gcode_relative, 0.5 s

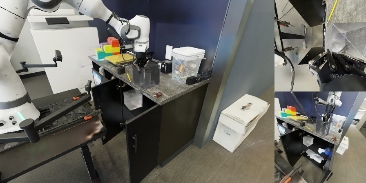R 703 -42 148, 3 14 -99, 100 6 4, 4. Camera 204 -797 497, 46 74 -49, 84 -54 -2

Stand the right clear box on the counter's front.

G91 G1 X0.1 Y-1.3 Z-18.6 A1.9 B0.2 C-0.1 S0.0
